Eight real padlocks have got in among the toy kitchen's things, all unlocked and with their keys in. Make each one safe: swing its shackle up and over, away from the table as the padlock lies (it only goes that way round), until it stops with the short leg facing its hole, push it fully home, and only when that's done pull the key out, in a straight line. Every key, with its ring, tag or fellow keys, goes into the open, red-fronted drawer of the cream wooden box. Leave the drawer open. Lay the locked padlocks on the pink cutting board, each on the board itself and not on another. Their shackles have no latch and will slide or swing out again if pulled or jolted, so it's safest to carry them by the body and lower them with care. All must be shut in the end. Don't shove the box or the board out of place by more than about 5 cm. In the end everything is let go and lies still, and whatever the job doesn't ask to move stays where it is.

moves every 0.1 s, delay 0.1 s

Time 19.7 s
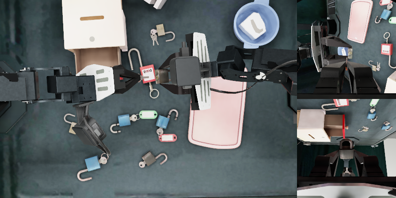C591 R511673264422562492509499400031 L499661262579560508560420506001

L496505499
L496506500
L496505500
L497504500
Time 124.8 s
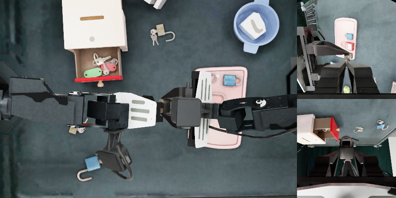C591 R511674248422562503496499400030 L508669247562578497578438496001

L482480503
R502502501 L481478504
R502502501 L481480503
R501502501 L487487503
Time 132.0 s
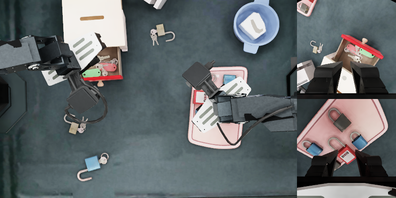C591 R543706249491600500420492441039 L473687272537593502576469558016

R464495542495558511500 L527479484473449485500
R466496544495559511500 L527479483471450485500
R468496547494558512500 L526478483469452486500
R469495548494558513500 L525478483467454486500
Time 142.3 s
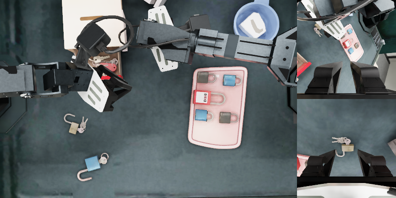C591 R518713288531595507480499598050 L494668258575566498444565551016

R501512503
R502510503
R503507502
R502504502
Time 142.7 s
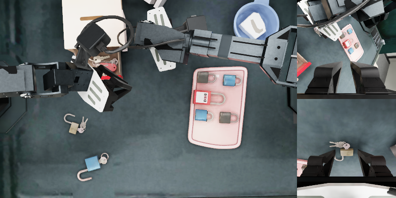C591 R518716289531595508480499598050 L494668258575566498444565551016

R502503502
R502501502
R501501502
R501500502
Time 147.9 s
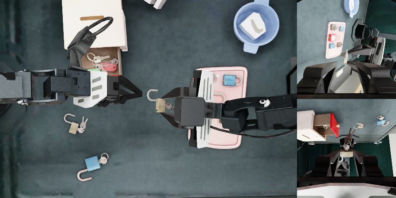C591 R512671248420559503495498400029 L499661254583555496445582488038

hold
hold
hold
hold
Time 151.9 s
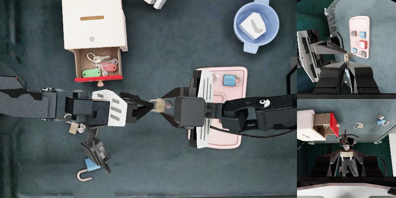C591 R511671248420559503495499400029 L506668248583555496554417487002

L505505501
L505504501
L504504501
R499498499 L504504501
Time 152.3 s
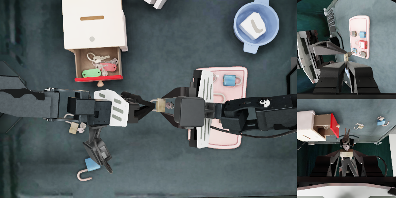C591 R512671248420560503495499400029 L507669248583555496554417486003

R499498499 L504503501
R498497500 L503502501
R498498500 L503501501
R499498500 L503501501
R498497499 L503502500
R498497499 L503501501
R499498499 L503501501
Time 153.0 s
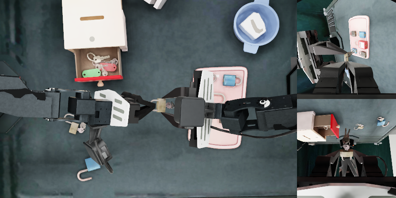C591 R512672248420560503495499400029 L507669248583556496555417486003

R499498500 L503501501
R498497500 L503501501
R498497500 L503501500
R498497499 L503501501
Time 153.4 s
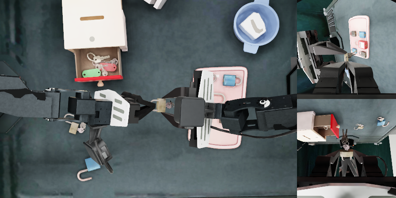C591 R512672248420560503495499400029 L507669248583556496555417486003

R498497499 L503502501
R498497499 L503501501
R499498500 L503501500
R498497500 L503501501
R498497500 L503502501
R498497499 L503502501
R498497499 L503501501499499500537
R498497499 L503501501499499500537
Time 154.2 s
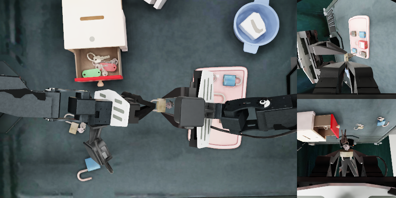C591 R512671248420560503495499400029 L507670248583556496555418485015

L502499501499499499524
L502497501499499499506
L501497500
L501497501
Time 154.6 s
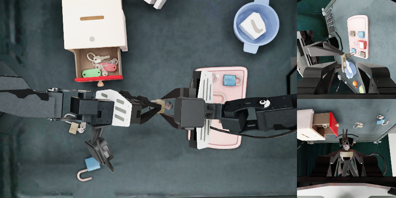C591 R511671248419559503496498400029 L507671248583556496555418485038

L501496501
L496494501
L491492502
R500501501503499500490 L484485502499500501500
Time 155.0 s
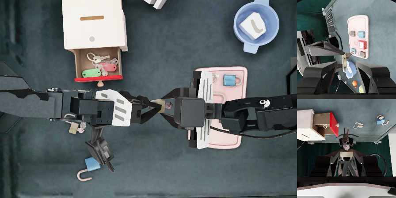C591 R511671248419559503496499400029 L507669248583556496555418486038

R500501501505497499490 L478482502499499503500
R500501503518489496490 L483483502497497513500
R499501504529481493490 L492483501496494521500
R498502506537474490490 L497485500496494521500
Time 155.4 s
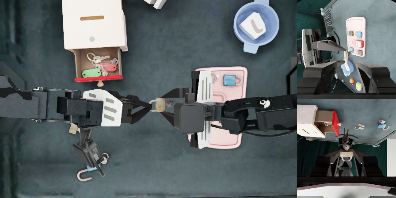C591 R511670249421560505509519402029 L502663248575566496566425491038

R498503506540471488490 L500491500497495518500
R498503506540469487490 L500497500499498511500
R498504506539469486490 L500499499499499505500
R499504506538468486490
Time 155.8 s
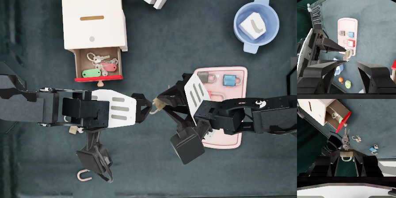C591 R511670251426566508544558431029 L501660248565576497576435496038

R500505504537466485490
R500504503535464485490
R500504502534463485490
R500503501533462486490
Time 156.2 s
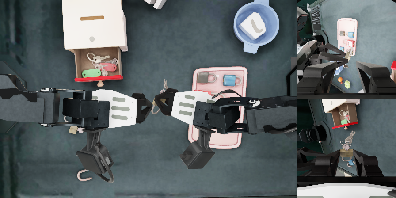C591 R510670252432573510573568494029 L501660248564577497577436497038

R501504499532461485490
R502505497530459486490
R502504497529458486490
R502503496528456486490
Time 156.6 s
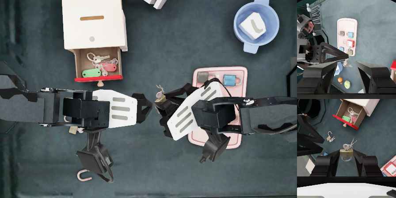C591 R510670251439579509567545559029 L501660248564577497577436497038

R503504495527455486490
R503503494524457488490
R503503493521460490490
R502503496513474493490
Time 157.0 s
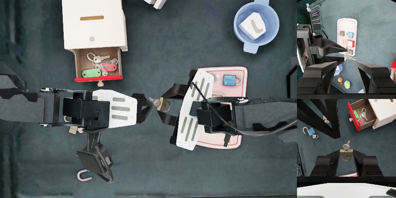C591 R511670248447585505518505598029 L501660248564577497577436497038

R502504498506486495490
R501504501502495497490
R501504502
R501503502
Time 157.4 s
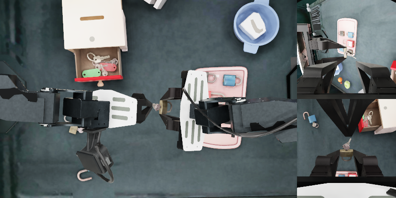C591 R511670248449586504507500600029 L501660248564577497577436497038

R501503501
R501504502
R500503501
R500502500
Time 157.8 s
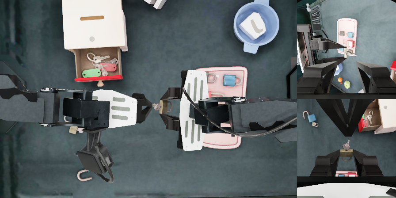C591 R511670248449586504507500600029 L501660248564577497577436497038

hold
hold
hold
L505507500500500500494
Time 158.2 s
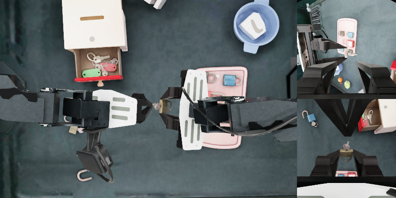C591 R511670248450586504507500600029 L501660248564577497577436497038

L511512499500500500494
L514517499500500500489
L515518499500500500489
L514517499500500500489
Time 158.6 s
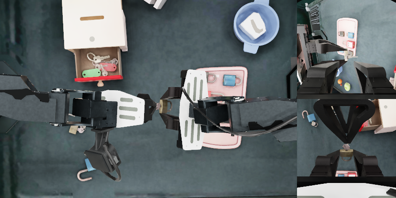C591 R511670248450586504507500600029 L506665248564577497577436497025

L512515500500500500489
L508509500500500500489
L504504500500500499491
L501500501500500499493
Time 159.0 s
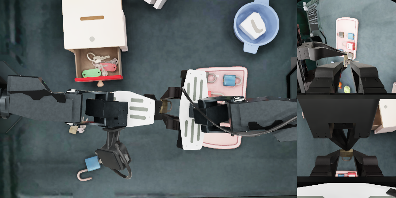C591 R511670248450586504507500600029 L509669248564577497577436497012

L500500501500500500495
L500501501500500500495
hold
L499500501
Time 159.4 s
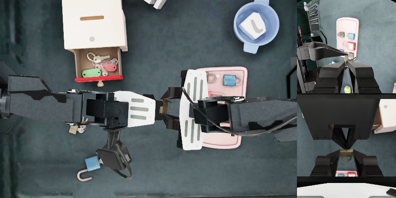C591 R511670248450586504507500600029 L509669248564577497577436497004

L499499501
L497497501500500500504
L494494502
L490488501
L486484502
L482478502
L480475503
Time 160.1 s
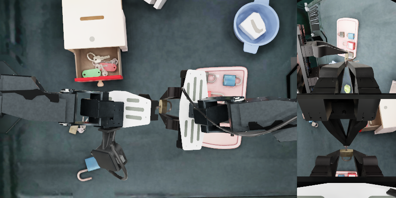C591 R511670248449586504507500600029 L506666248564577497577436497004

L484482502
L490489501
L495495501
L497498501
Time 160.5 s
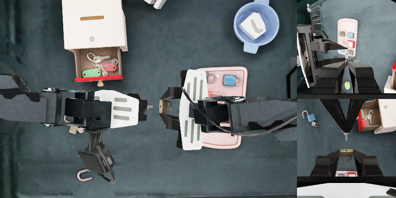C591 R511670248450586504507500600029 L502661248564577497577436497004

L498497501
L498497501
L498498501
L498498500
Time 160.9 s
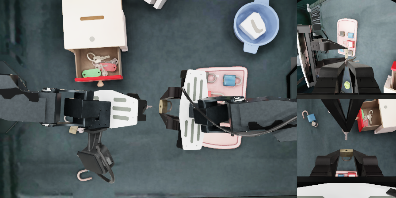C591 R511670248450586504507500600029 L502661248564577497577436497004

L498499500
hold
hold
hold
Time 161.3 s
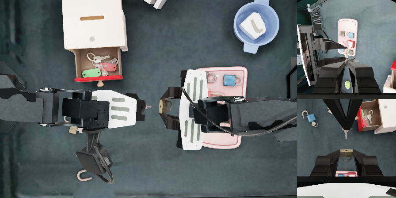C591 R511670248450586504507500600029 L501660248564577497577436497004

hold
R506508501500500496490 L498505506501499502490
R512516502500500493490 L496510511502499504497
R529534503499501483490 L489520522502498508498
R543548505499501475490 L484528532502496511498
R556553506498502469490 L476534539502494514498
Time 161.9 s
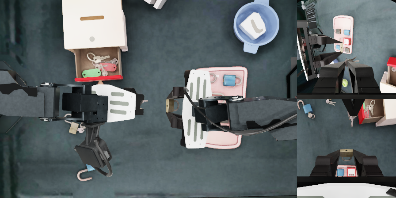C591 R517677248460592504507499600029 L499664253560580499580440496004

R563553505497502467490 L471537542502494516498
R568548504497502466490 L467538540500494517498
R571543502496502465490 L464539539499494517498
R566536500495501468490 L465541532498495515498
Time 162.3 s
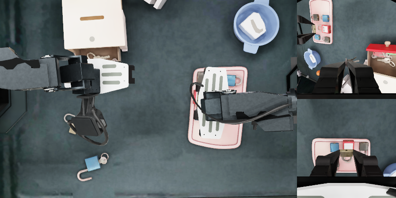C591 R540696251503600503508497600029 L487677268541591504591458502004

R561532498495501471490 L467542527498496514498
R546529499497501478490 L475543518498497511498
R533528498498501484490 L482546511498498509498
R520526499498501491490 L489545505498499505498
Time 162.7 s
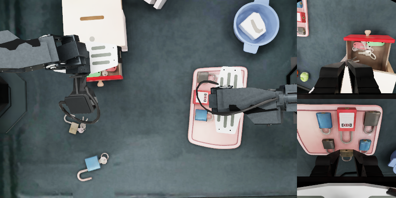C591 R555705251527596500508498600029 L478688275531595504595469506004

R512524500499501495490 L493542502499500503498
R508520501499501497490 L495536501
R506518500 L496529500
R506513501 L497521500
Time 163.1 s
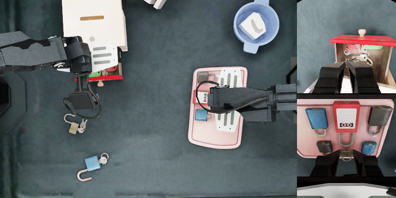C591 R558712251531595499508499600029 L476700276529596503596471506004

R506510501 L497516500
R506506500 L497511500
R507504500 L497508500
R506503500 L497507500
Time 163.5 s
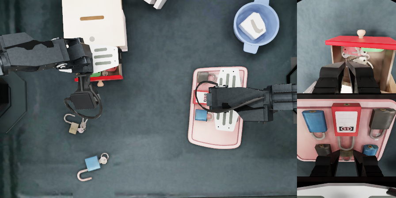C591 R558714251531595499508499600029 L476704276529596503596471506004

R506503500 L497506500
R506503501 L497506500
R505502501 L497506500
R503501500 L498505500
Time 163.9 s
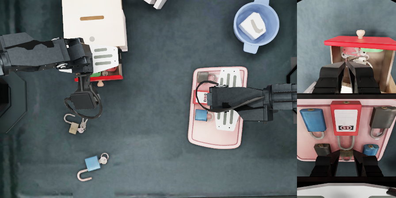C591 R558715251532595498508499600029 L476704276528596503596472507004

R502501500 L499503500
R502501500
hold
hold
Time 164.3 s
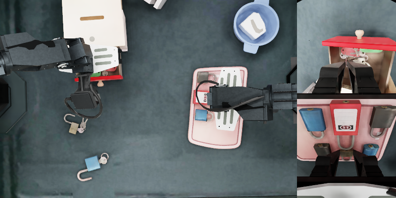C591 R559715251533595498508499600029 L476705276527596502596473507004

R501501500500500500514 L500500500500499500514
R501501500500500500510 L500501500500499500514
R501501500500500500508 L499501501500500500510
hold
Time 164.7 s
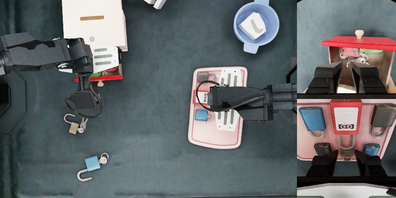C591 R559715250533594498509499600038 L476705276527596503596473507016

hold
hold
hold
hold
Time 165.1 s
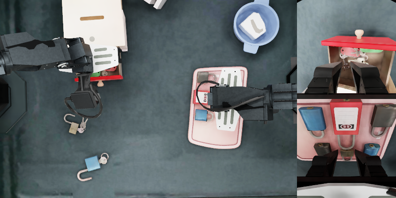C591 R559715251533594498508499600038 L476706276527596502596473507016

hold
R499495501 L501497500
R499490501501501500500 L501495500
R489481501505508503500 L502488500
R478474501510515507500 L503483500
R458477500516528514500 L505475501
R444482498520536519500 L506471501
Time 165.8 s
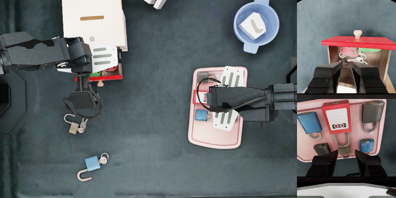C591 R555710252530595503529488595038 L475703275526597502596474507016

R434489492519542523500 L506467500
R428493489517546527500 L507464499501500497500
R426495484512547529500 L509462496503499494500
R426495480508546531500 L512462493504499492500
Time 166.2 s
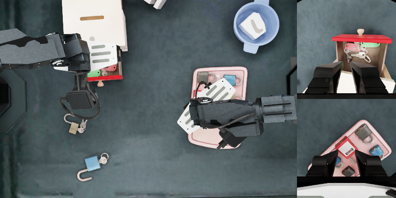C591 R534709250507599514581486557038 L476693276527596503596473508016

R426493473502545533500 L517461487504501488500
R426490469498545534500 L519460484505502486500
R428487464492543534500 L521459481505502483500
R430485459488542535500 L524457477505502480500
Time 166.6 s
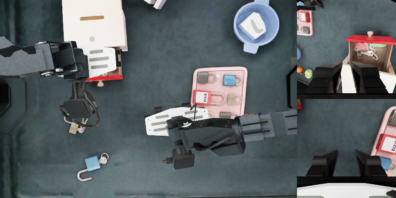C591 R515710243484597518599515506038 L480683272538592508592462506016

R433483453483540535500 L522460476503502481500
R436481447478538534500 L519462476502503482500
R440479441473536533500 L515469481501502486500
R442476437469534532500 L512474484501502488500
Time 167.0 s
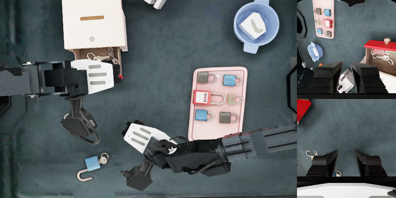C591 R493710226455588514569544442038 L487672265556582511582443502016

R448473436466530529500 L508481489500501492500
R454472435464526526500 L506485492500501494500
R466473448472517520500 L504489495500500496500
R476474460480510515500 L504491496
